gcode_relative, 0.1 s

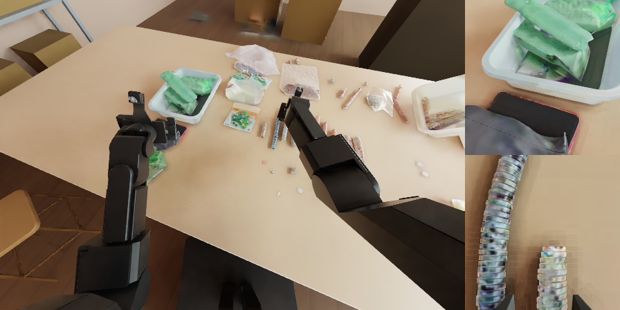R 717 -231 30, 46 -14 -88, -34 -94 -3, 32. L 561 265 196, 91 8 -41, 4 -99 -12, 99. Base. Camera 218 25 562, 50 0 -86, -1 -100 0

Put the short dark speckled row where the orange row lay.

T1 G91 G1 X-1.5 Y-2.3 Z8.3 A0.0 B0.4 C-0.2 S33.6
